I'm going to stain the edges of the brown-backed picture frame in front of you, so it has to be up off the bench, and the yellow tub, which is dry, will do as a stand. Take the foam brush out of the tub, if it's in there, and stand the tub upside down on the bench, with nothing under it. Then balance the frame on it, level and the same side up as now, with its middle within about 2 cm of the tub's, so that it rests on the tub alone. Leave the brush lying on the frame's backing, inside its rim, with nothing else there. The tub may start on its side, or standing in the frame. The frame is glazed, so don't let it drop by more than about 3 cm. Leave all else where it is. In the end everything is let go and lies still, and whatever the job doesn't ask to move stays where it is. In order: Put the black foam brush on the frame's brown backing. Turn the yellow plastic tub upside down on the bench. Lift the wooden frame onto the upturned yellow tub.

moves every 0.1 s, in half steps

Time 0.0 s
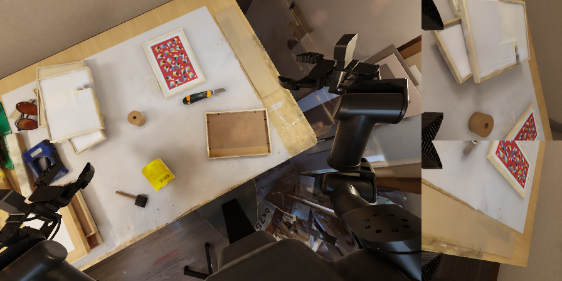C583 R574640338440557556567500574106e609627225 L377641249498559580600501502105e429618137

L506504494498508502460
L511508487496518506460
L513516477492526508460
L516522471490532509460
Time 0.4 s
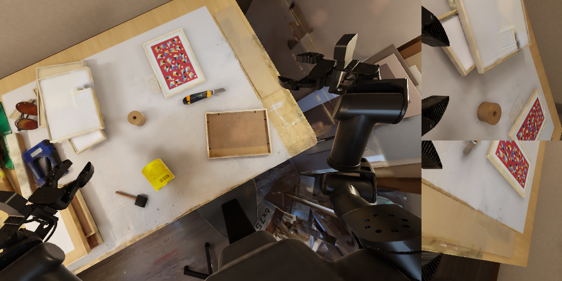C583 R574640338440557556567500574106e609627225 L380642247507561579599505487065e427615133

L516522469489534511474
L516524467489532511485
L518522469489534511494
L518524469489534511500
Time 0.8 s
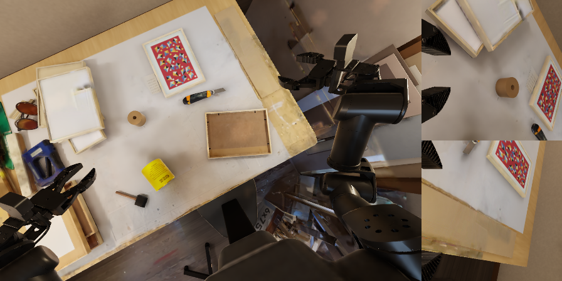C583 R574640338440557556567500574106e609627225 L385645241521568571592511462045e422608129

L516522469491534513500
L518522469491534511500
L518522469491532511500
L518522469491532513500
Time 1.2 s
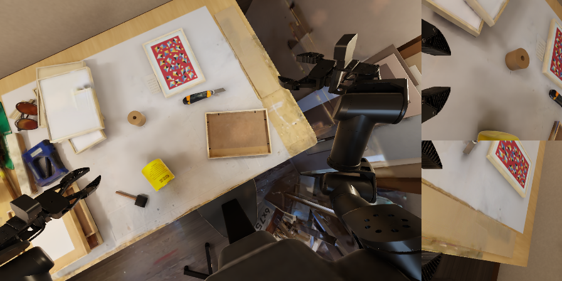C583 R574640338440557556567500574106e609627225 L389648235531574560578516439045e419603128

L518522469489534513500
L518520469489534511500
L516518469491534511500
L516518471491534513500
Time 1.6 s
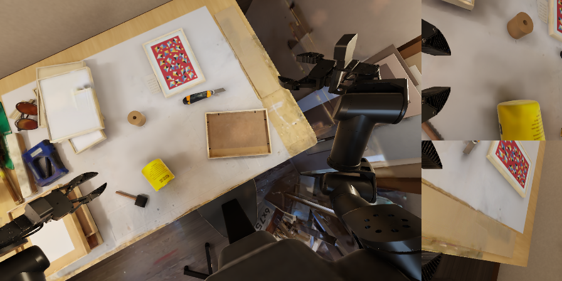C583 R574640338440557556567500574106e609627225 L393652229538580546558517421045e415598128

L516518471491534513500
L518518471491534513500
L516520471491532513500
L516518471491534513500
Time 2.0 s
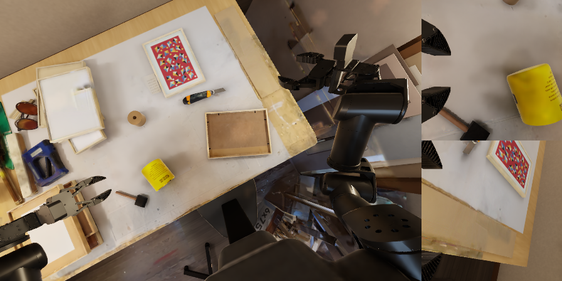C583 R574640338440557556567500574106e609627225 L397655223540586531535517408045e412594130

L516518471489534513500
L516516471489534513500
L518516471491534513500
L516516471491534513500
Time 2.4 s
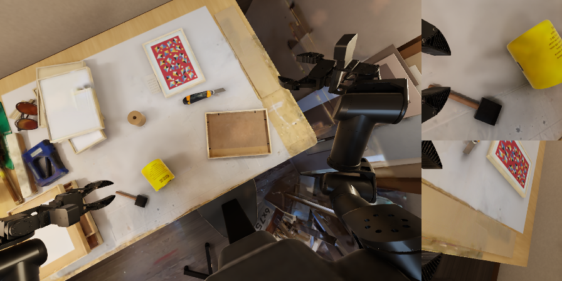C583 R574640338440557556567500574106e609627225 L400658217537592515510512401045e410590132

L518516471491534513500e482466509
L520516473493534512500e482464509
L518516471491534513500
L519514475493530512500
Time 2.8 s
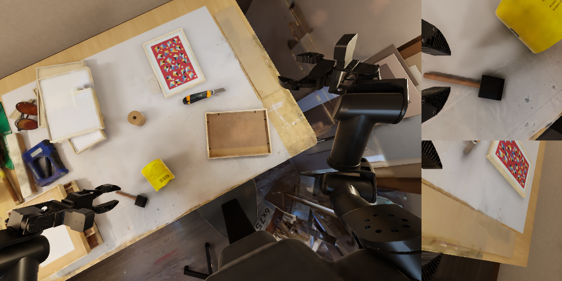C583 R574640338440557556567500574106e609627225 L404662211531595501486506401045e407585134

L513508485494522508500
L509510489496514504500
L506512494498510504500e494490506
L506514494498508504500e494490504
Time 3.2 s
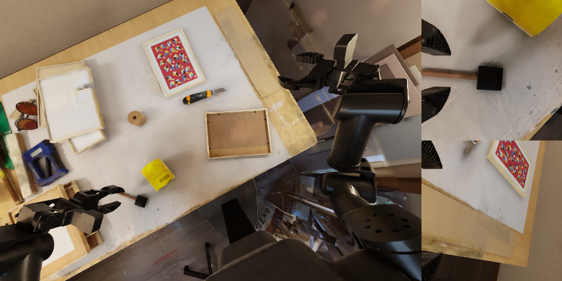C583 R574640338440557556567500574106e609627225 L405664209527596496476503403045e406584135

L506512492498510504500
L508512494498510502500
L506512496498508502500
L504508498
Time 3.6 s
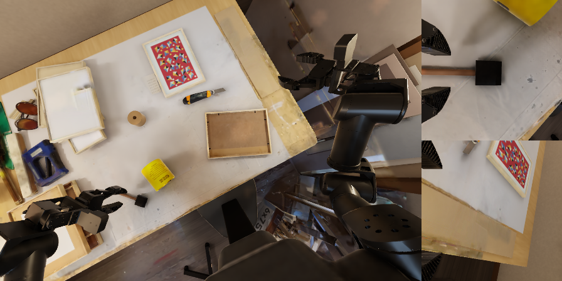C583 R574640338440557556567500574106e609627225 L406666208525597494470501405045e406585135

hold
hold
hold
hold
L502508500500502500479
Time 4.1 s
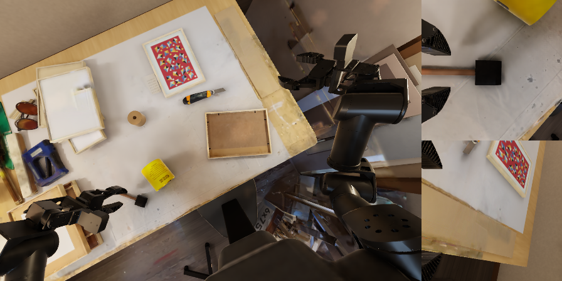C583 R574640338440557556567500574106e609627225 L406666208524597493470501405042e406585135

L502514500500502500480
L500510498500500500485
L500508500500500500494
L500512500
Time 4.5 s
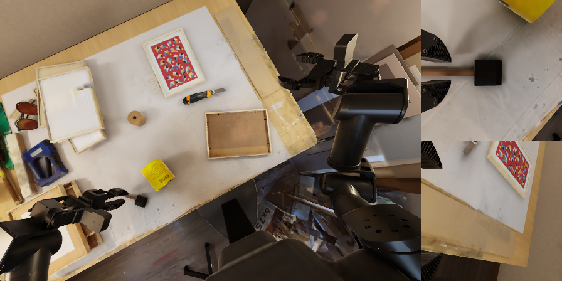C583 R574640338440557556567500574106e609627225 L407669208524597493469501405025e407587136

L500510500
L500508500
L498508500e496494504
L500510500e496494504
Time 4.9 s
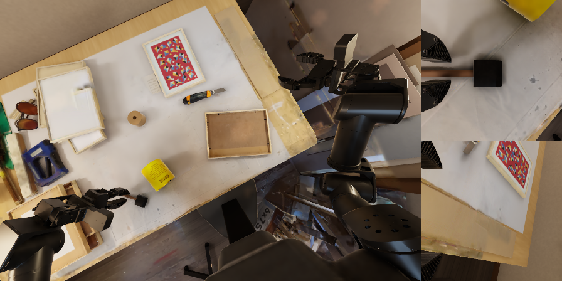C583 R574640338440557556567500574106e609627225 L407670208525597493469501405024e407587136

L498510498
L498510498
L498508500
L498506500
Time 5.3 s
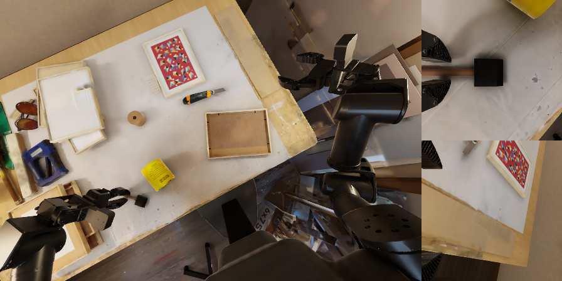C583 R574640338440557556567500574106e609627225 L407672208524597493469501405024e407588137

L500506500
L500506500
L500508500
L498508500
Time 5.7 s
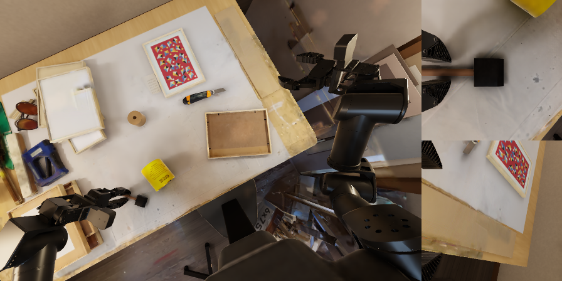C583 R574640338440557556567500574106e609627225 L407673208524597493469501405024e407589137

L498506500
L500508500
L500500500
hold
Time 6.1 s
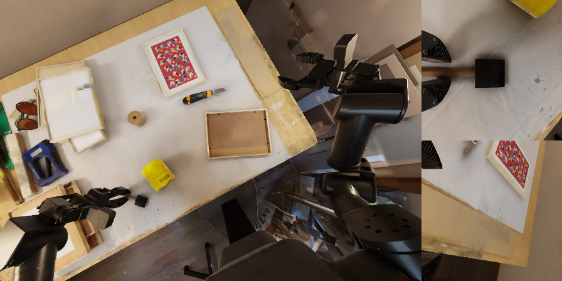C583 R574640338440557556567500574106e609627225 L407673208524597493469501405024e407589137

L500498498
hold
hold
hold
hold
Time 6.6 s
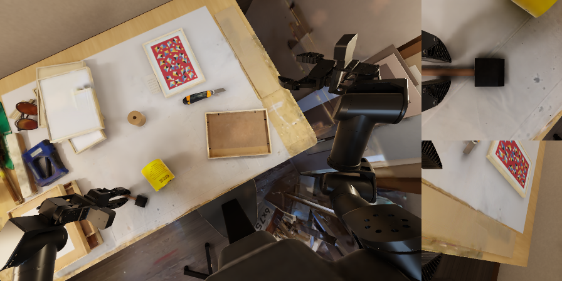C583 R574640338440557556567500574106e609627225 L407673208524597493469501405024e407589137

L500498500500500500476
L500496498502500500476
L500496498502500500485
L498498498500502500494
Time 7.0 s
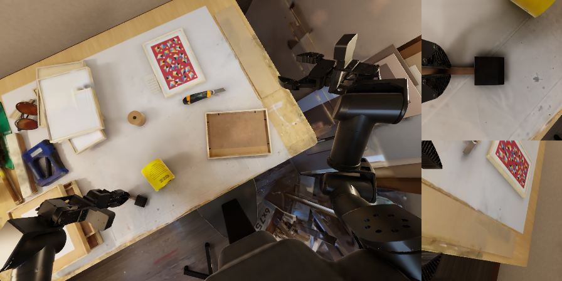C583 R574640338440557556567500574106e609627225 L407673208524597494469502405007e407587136

L500500500500502500494
L500502500500500500494
L500474498
L500446498
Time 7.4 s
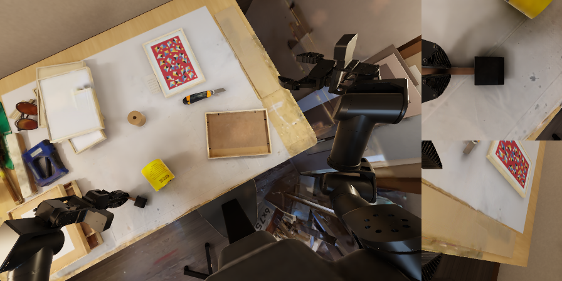C583 R574640338440557556567500574106e609627225 L407669207525597494469502405007e406585136

L496432502
L498434500
L500462500
L500488498
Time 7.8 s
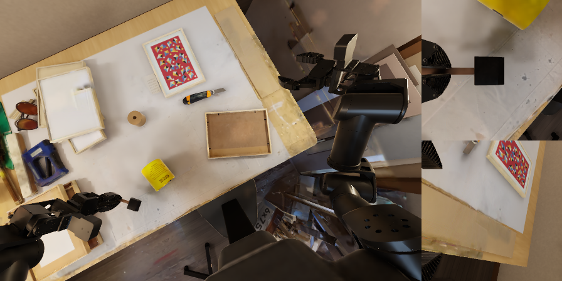C583 R574640338440557556567500574106e609627225 L407659208524597494469502405007e403574135

L502502498
hold
hold
hold
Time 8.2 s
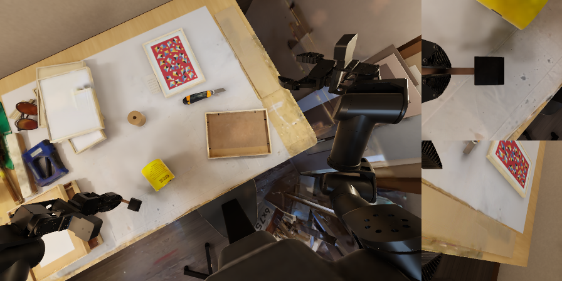C583 R574640338440557556567500574106e609627225 L407659208524597494468502405007e404574135

hold
L500472498
L500442498500498500494
L519420515502496502494
L544416527504494500494
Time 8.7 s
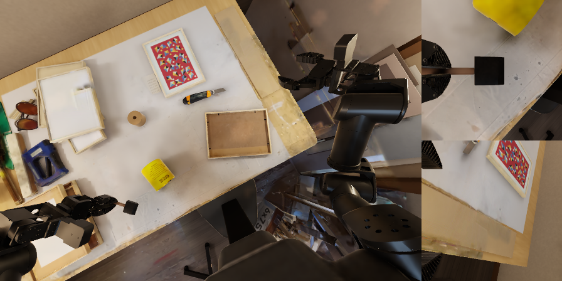C583 R574640338440557556567500574106e609627225 L409647208524597493471501404007e405574132

L558440537506498500494
L562472540
L568486536502500500494e481442525
L543492520
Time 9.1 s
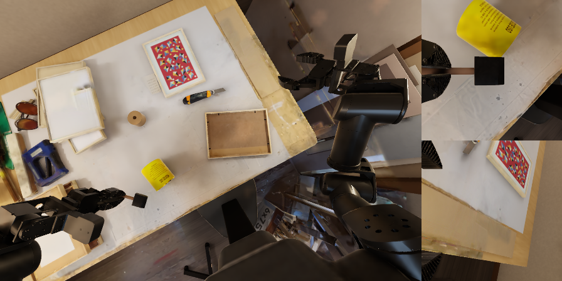C583 R574640338440557556567500574106e609627225 L420641216524597497473504404007e403568135

L543498520500500500494
L558500531
L568498530
L543502514
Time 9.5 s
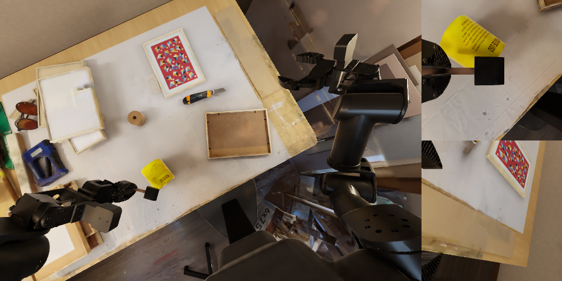C583 R574640338440557556567500574106e609627225 L431641222525597498474504404007e400555144

L543502518500500500494
L556500531
L566498532500500500494
L545500519
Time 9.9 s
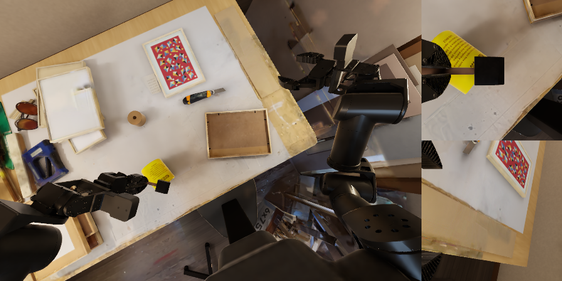C583 R574640338440557556567500574106e609627225 L441641228525597499476505403007e400545154

L545500519500500502494
L556500529
L568498532502500500494
L545500519
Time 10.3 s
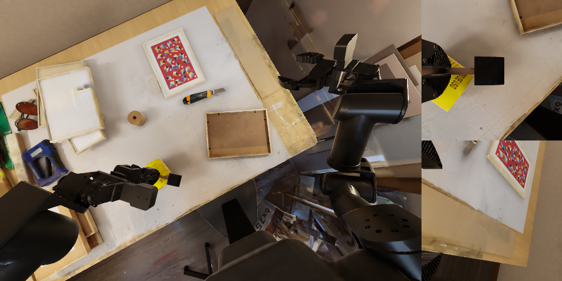C583 R574640338440557556567500574106e609627225 L450641233525597500478506403007e402540165

L545500519
L558500531
L566498534502500500494
L545500521
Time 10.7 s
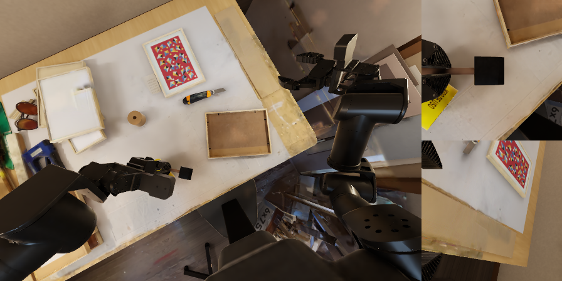C583 R574640338440557556567500574106e609627225 L462641239525597501478507403007e405536178

L545500519
L556500529500498500494
L564498538
L542498526
